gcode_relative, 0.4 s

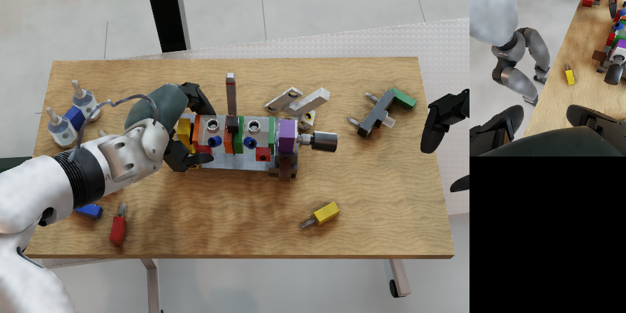R 278 -219 248, -33 59 -74, 92 36 -13, 48, tips -28 48 125, -27 103 123, -53 37 50. L 365 60 166, -3 -73 -68, 100 -4 1, 53, tips 22 49 121, 24 111 119, 49 35 46. Camera 1 3 803, 46 3 -89, 1 -100 -3

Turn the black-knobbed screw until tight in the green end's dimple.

T1 G91 G1 X0.0 Y0.0 Z0.0 A0.0 B0.0 C0.0 S53.9
T2 G91 G1 X-0.1 Y3.1 Z-0.2 A0.6 B0.0 C0.0 S8.2
